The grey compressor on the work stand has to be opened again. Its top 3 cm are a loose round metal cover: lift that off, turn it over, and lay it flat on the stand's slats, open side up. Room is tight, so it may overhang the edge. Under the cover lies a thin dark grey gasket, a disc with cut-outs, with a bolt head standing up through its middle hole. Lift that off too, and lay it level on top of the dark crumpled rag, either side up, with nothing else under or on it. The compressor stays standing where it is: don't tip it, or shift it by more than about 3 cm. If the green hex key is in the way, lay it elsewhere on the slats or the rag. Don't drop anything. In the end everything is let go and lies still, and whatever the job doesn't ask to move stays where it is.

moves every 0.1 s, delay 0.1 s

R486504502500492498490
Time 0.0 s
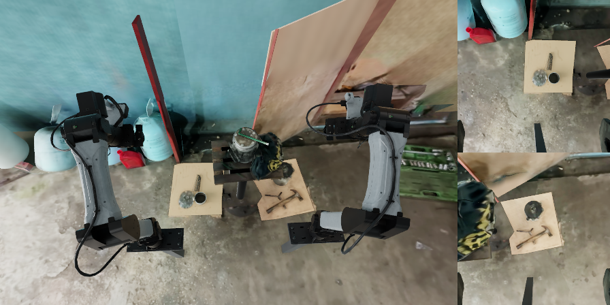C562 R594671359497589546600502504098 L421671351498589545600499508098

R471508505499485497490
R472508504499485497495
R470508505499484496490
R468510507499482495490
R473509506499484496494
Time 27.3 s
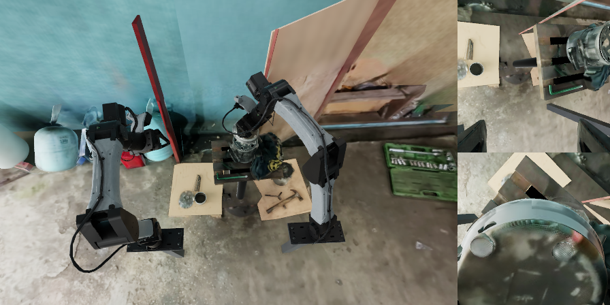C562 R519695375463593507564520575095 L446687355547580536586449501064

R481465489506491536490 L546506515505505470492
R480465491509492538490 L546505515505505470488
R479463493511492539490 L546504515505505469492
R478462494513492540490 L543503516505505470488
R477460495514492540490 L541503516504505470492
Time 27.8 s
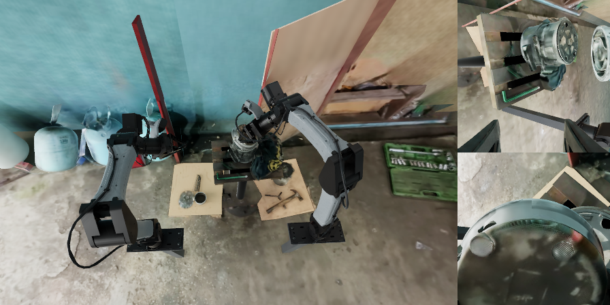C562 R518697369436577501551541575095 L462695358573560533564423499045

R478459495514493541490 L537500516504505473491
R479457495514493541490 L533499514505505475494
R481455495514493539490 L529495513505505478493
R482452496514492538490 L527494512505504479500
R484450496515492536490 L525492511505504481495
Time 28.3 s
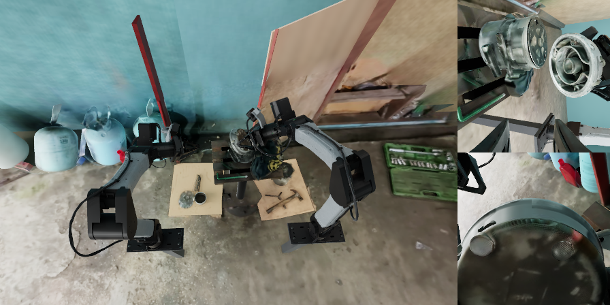C562 R514699366416554502536553577095 L474701360587540530543410498033

R487451495515492534490 L524491509505504483500
R490451493515493531490 L524489508505504484500
R491450492516493529490 L524488507506504485500
R493451492516493527490 L524488505505504486500
R494452492516493526490 L525486505505504486500
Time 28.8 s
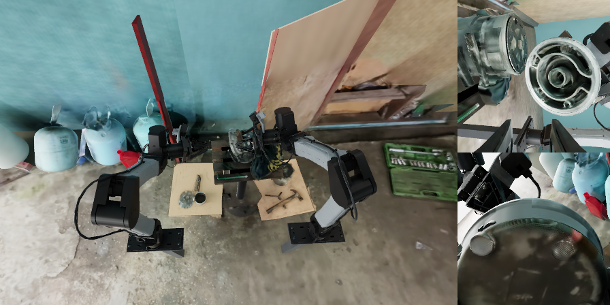C562 R511698365403526502518559579095 L484703363594522527523403498029

R495457492515494523490 L525485504505503487500
R496465493514494520490 L523485503505503488500
R497470493512495516490 L519486503505502489500
R498471494512496513490 L511487503505500492500
R499472493512497512490 L508489503505499494500
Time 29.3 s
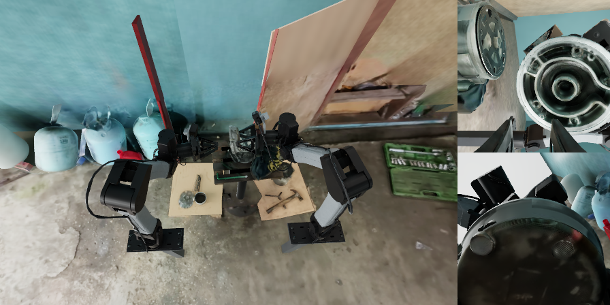C562 R509693364400507500504558582095 L493701364597509523510401498029

R499474493511497511490 L508491502504499495500
R499478493510498510490 L509494502503500495500
R499480493509498509490 L510497501502500495500
R500480493510498509490 L509496502502500495500
R500480494510499509490 L509495502503500495500
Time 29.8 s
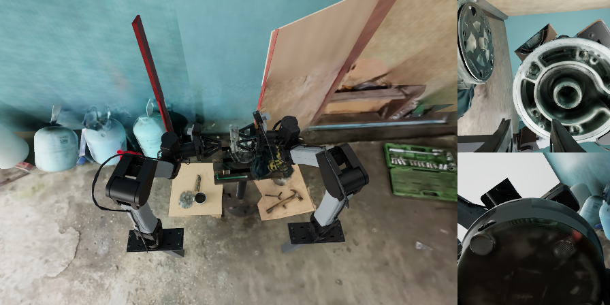C562 R509692364400500499499556583095 L497700364597504522505400497029

R500481494509499508490 L506494502503500496500
R500481494509499507490 L504494502503499497500
R500481495509500506490 L501493502504499498500
R500482495509500505490 L501494502504499498500
R500483496508500504490 L501496502503500499500
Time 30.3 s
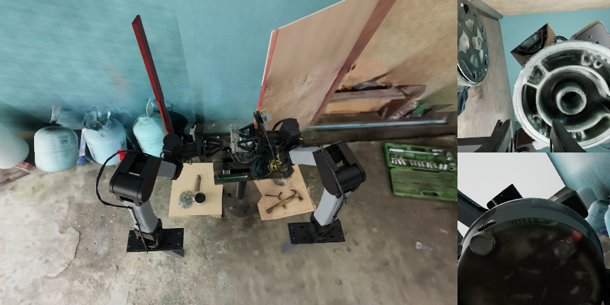C562 R509691363400496497496555584095 L498700364598501522502400496029

R500484496508500504490 L501497502
R500484496508500504490 L501497502
R500484496508500504490 L501497502
R500484496508500504490 L501498502
R500484496508501504490 L501497502
R500484497508501504490 L501497502
R500484497508501504490 L501498502
R500484497508501504490 L501498502
R500484497508501504490 L501497502
R500484496508501504490 L501498502
R500484497507501504490 L507499503502499498500
R500485497507501504490 L512501504502499497500
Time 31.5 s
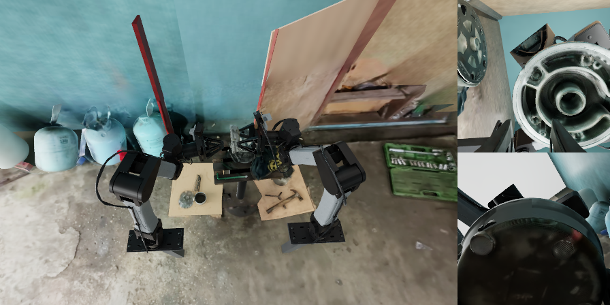C562 R509690363400496497495554584095 L498699364598501522501400496029

R500486497506501504490 L517501505503499496500
R500487497505501503490 L518498506504498496500
R500488498505501503490 L513493507505498497500
R500489498504501503490 L510491506505498497500
R500489498504501503490 L509491507504498498500
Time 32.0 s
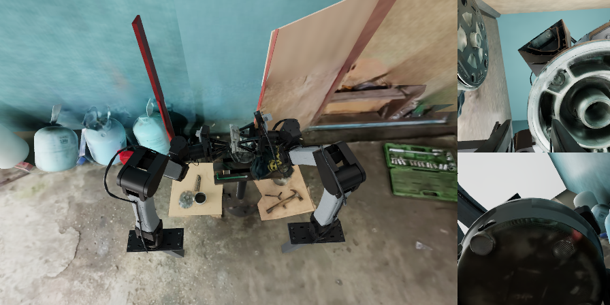C562 R509690363400495497495552585095 L504702364598499521500400497028

R500489498504501502490 L510494506503498498500
R500490498503501502490 L508496505503498498500
R499490498503501502490 L508497505
R499490498503501502490 L508497505
R500490498503501502490 L509495505503499499500
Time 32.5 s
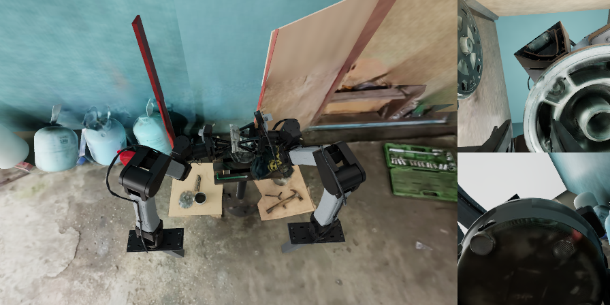C562 R509689363400495497494551586095 L507701365597498522499400496028

R500490498503501502490 L507495505503499499487
R500490498503501502490 L504497505502499499487
R500490498503501502490 L502500504501499500493
R500490498503501502490 L502498504
R500490499503501502490 L502498503
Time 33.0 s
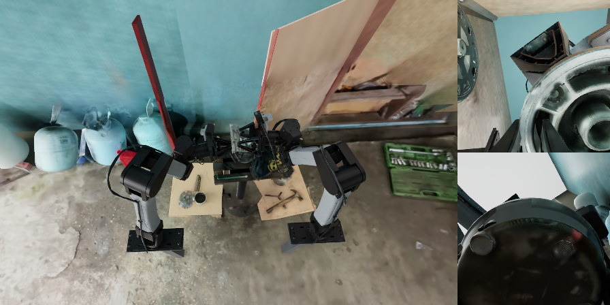C562 R509689362400495497494551586095 L509700365597498523499400495016

R500490499503501502490 L502498503
R500490499503501502490 L502498503502499499492
R500490499503500502490 L502497503502499499492
R500491499503500502490 L502497503
R500491499503500502490 L502497503503499499500
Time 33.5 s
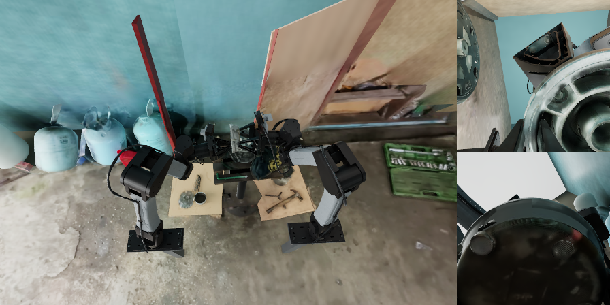C562 R509689362400494497494551586095 L509701365597498523499400496011

R500491499503500502490 L502497503503499499500
R500491499503500502490 L502497503503499499500
R500492499 L502497503503499499489
R500492499 L502497503503499499489
R500493499 L502498503503499500490
R499494499 L501499502
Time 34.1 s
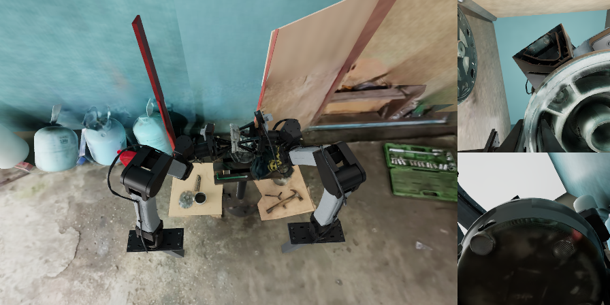C562 R509688362400494497494549587095 L509700365597497523498400495011

R499494499
R499495499
R499495499
R499495499
R499495499
R499495499
R499495499
R499495499
R499496499
R499496499
R499496499
R499496499
R499496499
R499496499
R499497499
R499497499 L501502500
R499498499 L501503500
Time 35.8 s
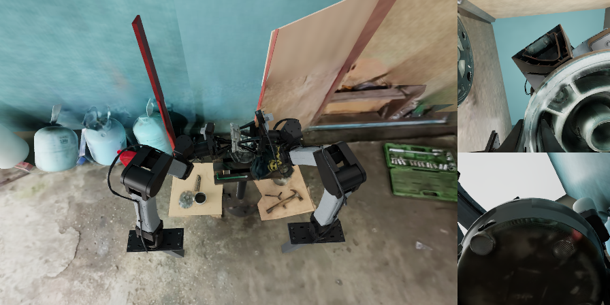C562 R510688363400493497494547588095 L509699366597496523498400493011

R499498499 L501503500
R499498499 L501503500
R499498499 L501503500
R499498499 L501503500
R499498499 L500503500
R499499499 L501504500
L501504500
L501504500
L500504500
L500504500
L501505500
L501504500
R499500499498500499514 L500504500
L500504500
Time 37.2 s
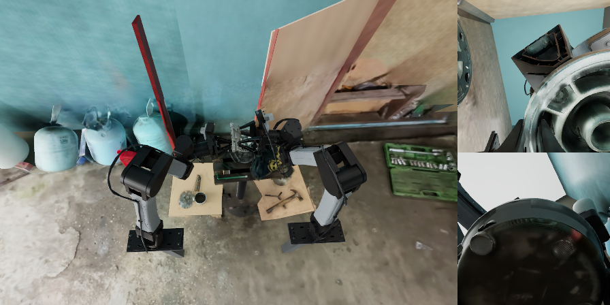C562 R510687362400493497494547588095 L509699366597496523497400493011

L501505500
R500505500 L500504500495501500490
R500508499505498499500 L499504500493501499490
R500508499505498499500 L499504500493501499490
R512507501505498499500 L499504499493502499490
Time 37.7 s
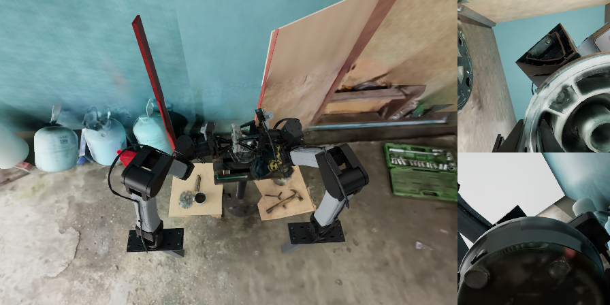C562 R509685363400492500496552585098 L510699366597496524499401487010

R523506502505498499500 L499503499493502499490
R533507502505499497500 L490504500492502500490
R538508501506501494500 L481503501492501502490
R532514499504502491500 L478499504494502505490
R523525499501503488500 L477494505497503508490
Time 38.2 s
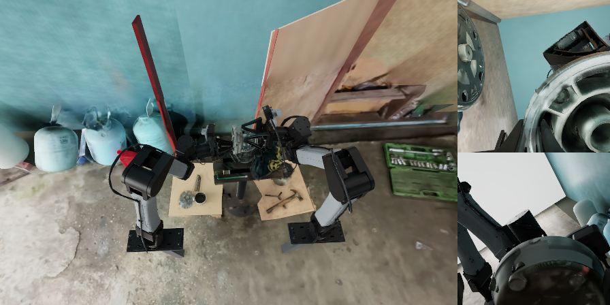C562 R516680362400492499495548588098 L509703366597501524503400492010

R516537501496505485500 L482485503500505509490
R514544504494506484500 L487476501504508509490
R514543506494508482500 L488475501505508509490
R514541508495509481500 L487480500503508510490
R516539508496511479500 L486484499501508510490
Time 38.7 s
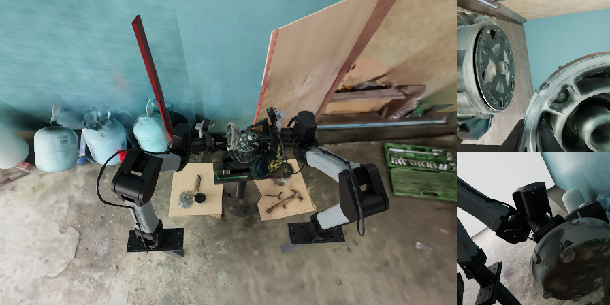C562 R520681359400505502504547588098 L504706371595518524520402493010

R517540505496512476500 L485484499500508510490
R519543503495513473500 L485482498500508509490
R520545501495513471500 L485480498500507509490
R520546499495513469500 L484478499501507510490
R520547497494512468500 L483478501501506511490
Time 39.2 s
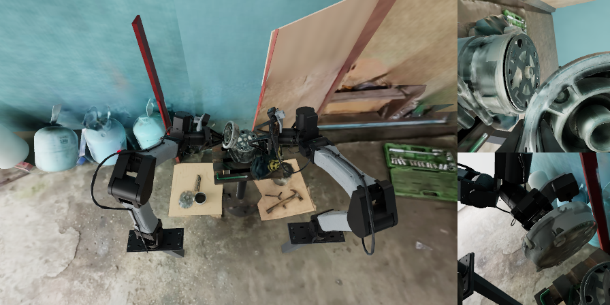C562 R523683361406527518529543585098 L500708375591537519539409490010

R522546497494512468500 L481480503500506513490
R524545497494513467500 L479485504498506514490
R525544497495513467500 L477492505496505517490
R525542497495512467500 L476499505494504519490
R527541498495512467500 L475500504493504520490
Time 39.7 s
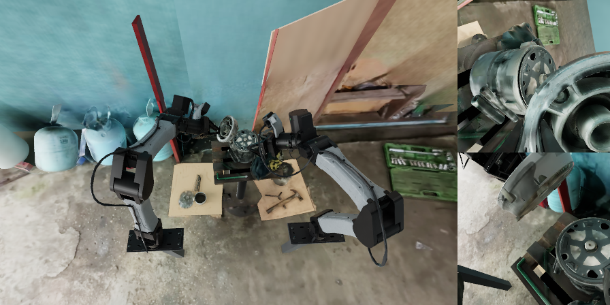C562 R526689359422555531555533577098 L495704381580558517560423480010

R528539498495512466500 L475497504494503520491
R529539497494513466500 L474495505494503520491
R530539497494513466500 L474495505494502520491
R530539498493513467500 L474496505494501520491
R529540498492512469500 L475497504494500521491
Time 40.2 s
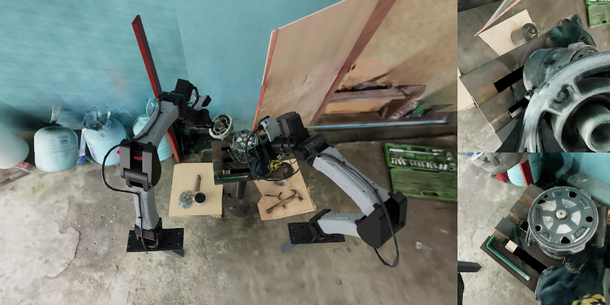C562 R529693357447574541573515567098 L487706388557581514581448472010

R525538500492508475500 L477501503494500521491
R523534500493504481500 L477503504495499521491
R519530501493501485500 L481512502495499521491
R515528500493499488500 L482520501495498521491
R512527500493498489500 L487530499495497517491
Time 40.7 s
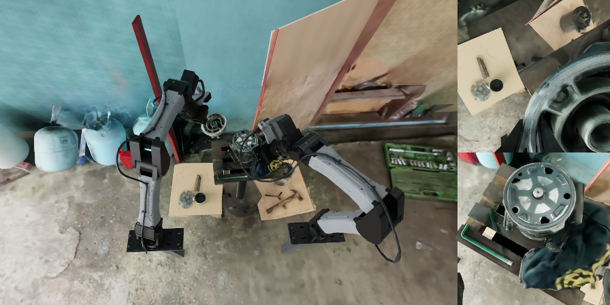C562 R533696356463582544581504559098 L478710394528595513591478466010

R511526500493498489500 L491536498496496513491
R511526500493498490500 L495538498498495509491
R511526500493497490500 L499541499499494505491
R510526499493497490500 L502539502501494502491
R510526499493497490500 L504533505502493500491
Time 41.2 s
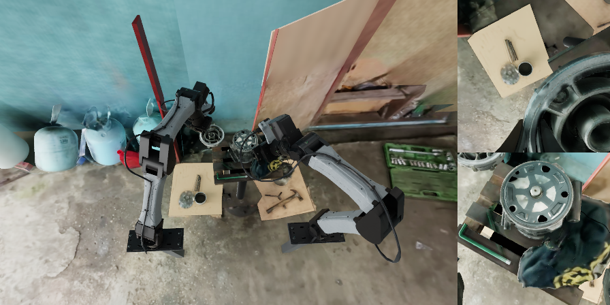C562 R533696356464582545581504558098 L475727392506599509592498461010

R510526499493497490500 L505527506502493498491
R510526500494497490500 L505522505502492497491
R510526500494497490500 L504518503501492497491
R509523499494497491500 L503512501500492496491
R509519499495497492500 L503510501499492496491
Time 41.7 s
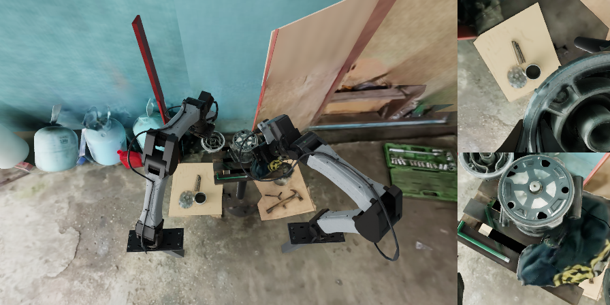C562 R533698356466583543581504558098 L476738393501599512591504459010

R508519499496496492500 L503510499499491496491
R508518499496496492500 L503510497498491496491
R507518499496496493500 L503511496498492496491
R508518500496497493500 L503510496498491496491
R508518500496497493500 L502510496498491496491
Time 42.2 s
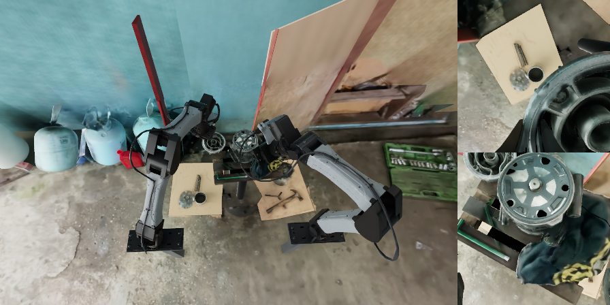C562 R534698356466584543581503558098 L477741394500599513591506459010

R507518499496497493500 L502509497498491495491
R507518499496497493500 L501509495497491495491
R507518499496497493500 L501508495497491496491
R508518500496497493500 L500508494496491496491
R508518500496497493500 L500508494496491496491
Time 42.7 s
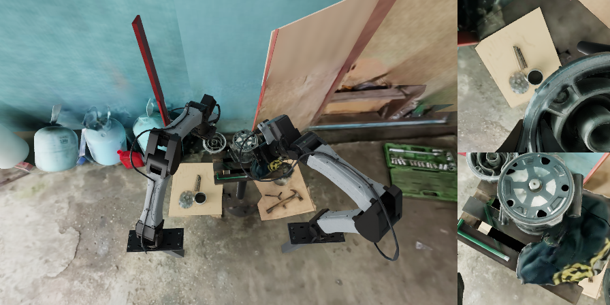C562 R534698356466584542581503558098 L477742395501599514591505458010

R507516499496497493500 L500508494496491496491
R507514499497498494500 L500508494496491496491
R507513500497498495500 L500508494496491496491
R506513500497498495500 L500508494496491496491
R506513500497498495500 L499508494496491496491
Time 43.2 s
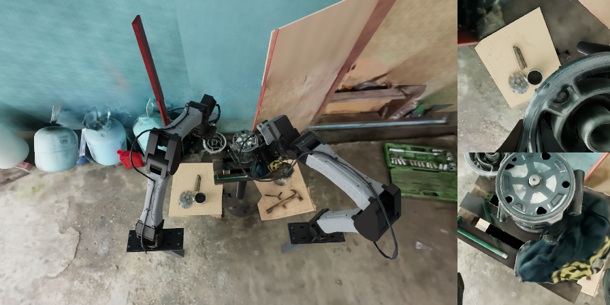C562 R534700356467585541581502559098 L478742394501599514591505459010

R506513500497498495500 L499507495497493497491
R506513500497498495500 L499505495497495499491
R506513500497498495500 L498504495498496500491
R506511499497498496500 L497504496498497500491
R505508499498499497500 L496504496498497500491
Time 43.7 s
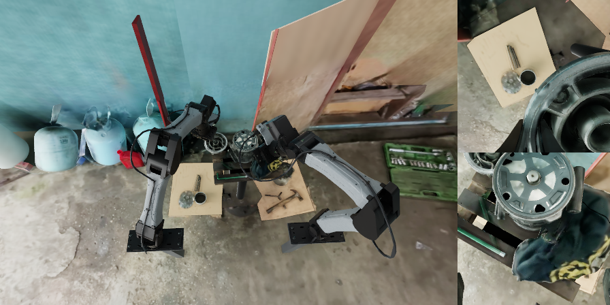C562 R534701356469586540580501560098 L479743394504599513593501463010

R503505498 L496504496498497501491
R501504498 L496503496498497501491
R501504498 L495503496498497501491
R501504498 L495503496498497501491
R501504498 L495503496498497501491
R501504498 L496503496498497501491
R501504498 L495503496498497501491
R501503499 L495503496498497501491
R501503499 L495503496498497501491
R501503499 L496503496498497501491
R501502499 L496503496498497501491
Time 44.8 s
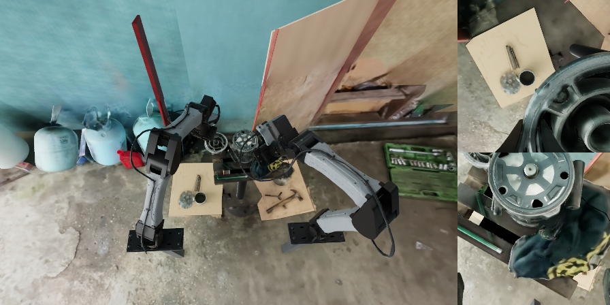C562 R535702356470587539580501560098 L479743394504599513593501463010

L496503496498498501491
L496503496
L496503496
L496503496
L496503496
L496503496
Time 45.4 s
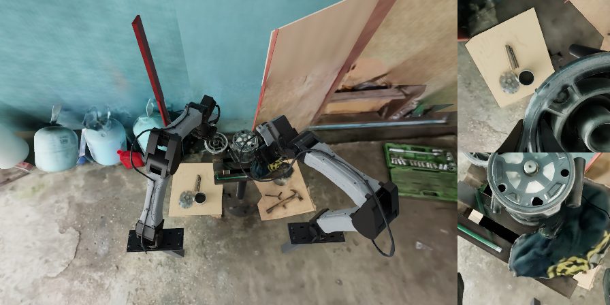C562 R536703356470587538580500560098 L479743394504599513593500464010

L496503496
L497503497499499502514
L497502497499500502513
L497501498499500502511
L500497501
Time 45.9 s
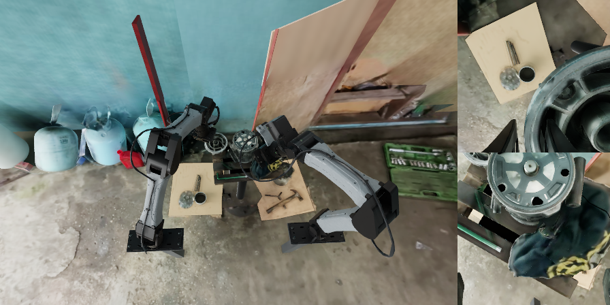C562 R536703356470587538580500560098 L478745392503599511594501465022

L502496502
L502495502
R493500509496500497500 L503488502
R486501517492500494500 L503480502
R478500527488500491500 L503465503
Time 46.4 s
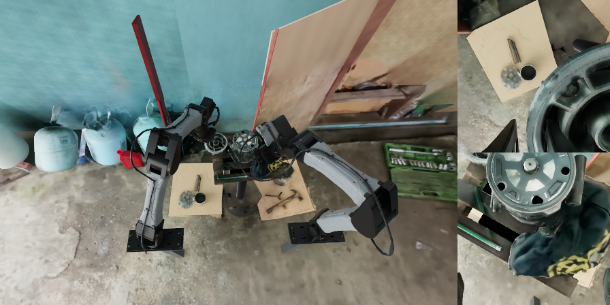C562 R535704357472589536580500560098 L477745392502599510594502465022

R476498529487500490500 L503451505
R486497517490500492500 L504456505503500498500
R492499510490500493500 L502453502
R496501505490500492500 L501449498
R491500511490500492500 L501440500502500498500
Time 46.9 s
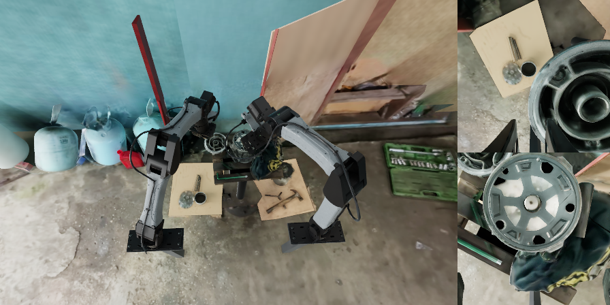C562 R527704367481595525580500560098 L477735392501600509594502466022

R491505511489500492500 L497437497504499498500
R493510508488500491500 L491441489503498498500
R496512505488500491500 L486445484502497499500
R499514501490500492500 L480440483506496498500
R502516497491500494500 L475436483510494496500
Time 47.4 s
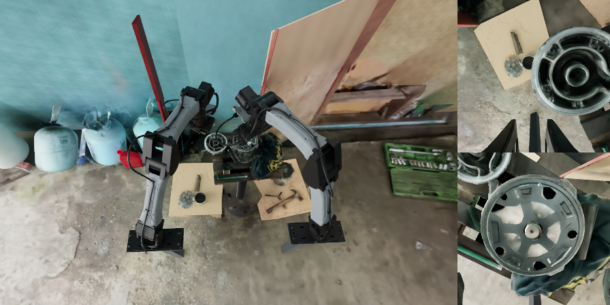C562 R522706374489598514580500560098 L476722390500600508594502467022

R503516495493500495500 L472439480511494496500
R502514497494500496500 L471446479511493496500
R500512499495500497500 L474456482511494497500
R500511500496500497500 L477464486510494497500
R500508500497500498500 L482467491510495497500
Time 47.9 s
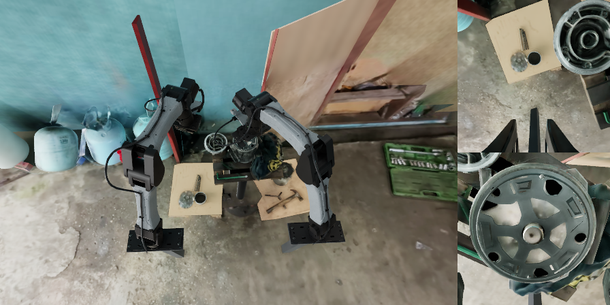C562 R522712373494600508580500560098 L464707381501599513597503474022

R500504500 L489471498510497497500
R500503500 L491472498510497497500
R500502500 L492473498509498497500
R500502500 L491473497509498497500
R500502500 L491472498509498497500
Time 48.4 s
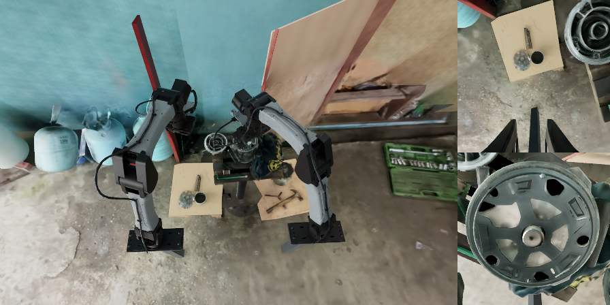C562 R522713373495600507580500560098 L460705378500599516597503478022

R500502500 L492473498509498497500
R500502500 L493473498509498497500
R500502500 L494474498509498497500
R500502500 L494475498509499497500
R500502500 L496476500509499497500
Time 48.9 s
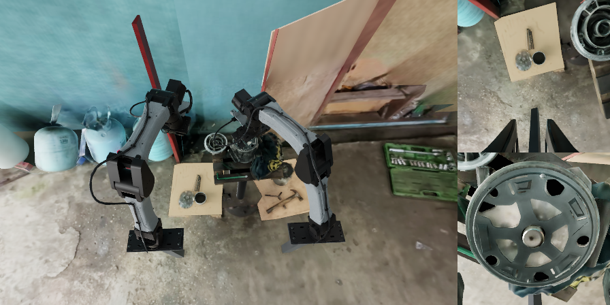C562 R522713373495600507580500560098 L457702376500598518598503481022

L497478502508499497500
L499479503508500498500
L500479503508500498500
L500480504507500498500
L500480503507500497500
L500479503507500497500
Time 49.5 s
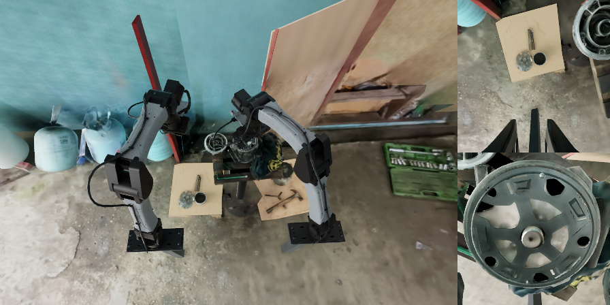C562 R522713373496600506580500560098 L456701376500598519598503481022

L500479503507500497500
L500479503507500497500
L500479503507500497500
L500479503507500497500
L500480503507500498500
L501483503506500498500
L502490503504501499500
L502496503
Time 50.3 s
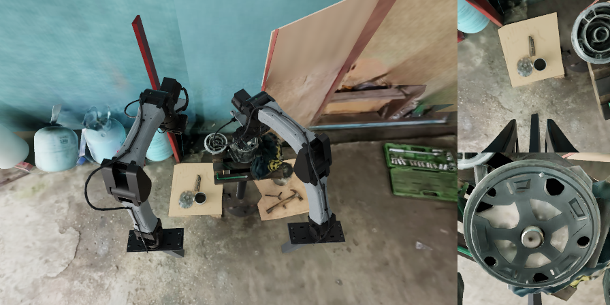C562 R522713373496600506580500560098 L455697376501597524598503482022

L502498503
L502498503
L502498503
L502498503
L502499503
L502499502
L501500502
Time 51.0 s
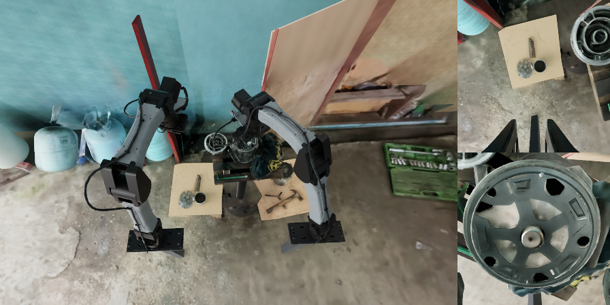C562 R522713373496600506580500560098 L455696376501597525598503482022

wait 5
R501505498499500499500
R502509497498500499500
R503511497497500498500
R502514497497500498500
R502516497496500497500
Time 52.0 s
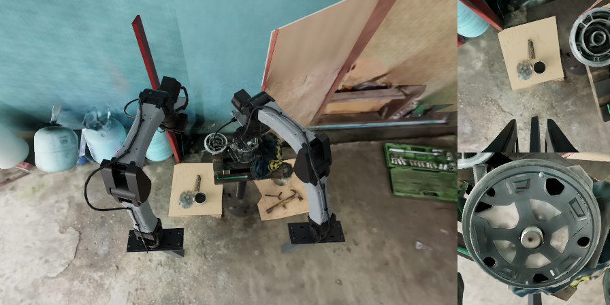C562 R522714373496600505580500560098 L455696377502597526598503482022

R502515497496500497500
R502515497497500497500
R502513497497500498500
R502510497498500498500
R502509497
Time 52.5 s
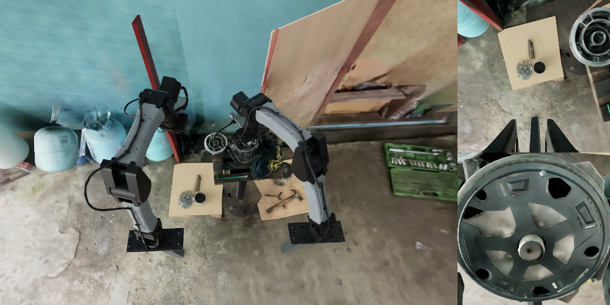C562 R523717373498600502580500560098 L455696377502597526598503482022

R502509497
R502508497
R502508497
R502507497
R502507497
R501506497
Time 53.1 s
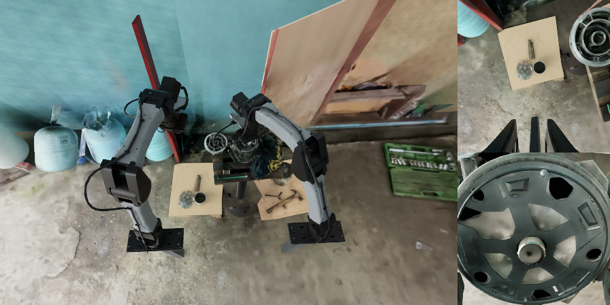C562 R523718373499600502580500560098 L455696377502597526598503482022

R501504498
R501504498
R501504498
R501504498
R501504498
R501504498
R500503498
R500503498
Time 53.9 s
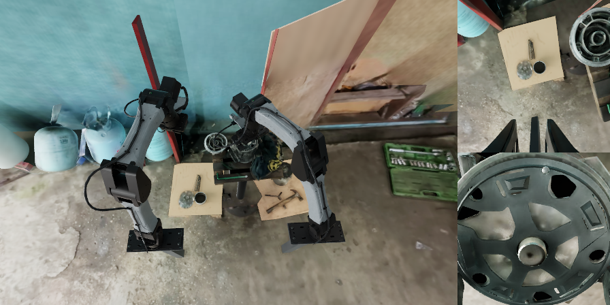C562 R523719373499600501580500560098 L455696377502597526598503482022

R500503498
R500503499
R500503498
R500503498
R500503498
R500503498
R500503498
R500503498
R499503501
R497503504
R496502505
R494502507
R495503507
R495503507
R496503506501500501495
R496503505501500501495
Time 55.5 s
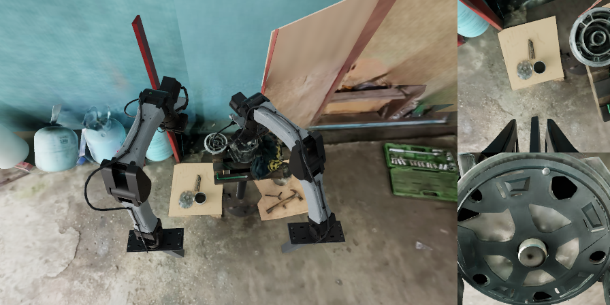C562 R523719373500600499580501560097 L455696377502597525598503482022

R497503505501500501492
R497503504501500500492
R497503504501500500492
R498503504500500500495
R498503504500500500495
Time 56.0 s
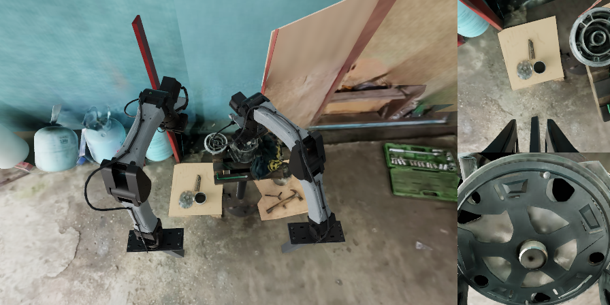C562 R522719373500600499580501560092 L455696377502597525598503482022

R497499504501500501506
R497495505
R497490505503500502500
R497485505504500503500
R497477505505500504500
R497469505506500505500
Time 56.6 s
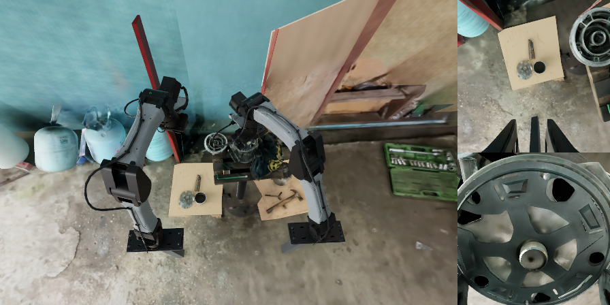C562 R522719373500600499580501560092 L455696377502597525598503482022

R504461505508500506500
R513455504508500507500
R528459503507499506500
R540465501506499505500
R537474501505499503500
